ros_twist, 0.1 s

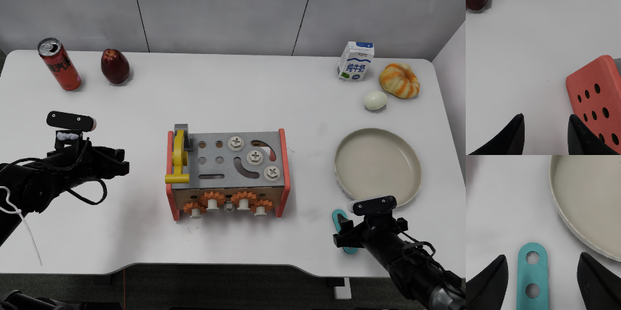R 219 -279 70, 63 12 -77, 26 -97 6, 51. L 285 215 203, 59 -24 -77, -18 -97 17, 31. Camera -2 -5 851, 41 -1 -91, 3 -100 3

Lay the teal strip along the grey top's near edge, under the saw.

right_twist: {linear: {x: 0.000, y: 0.000, z: 0.000}, angular: {x: 0.00, y: 0.00, z: 0.00}}
right_gripper: {position: 0.052}
left_twist: {linear: {x: -0.044, y: 0.038, z: -0.035}, angular: {x: 0.18, y: -0.09, z: -0.08}}
left_gripper: {position: 0.031}
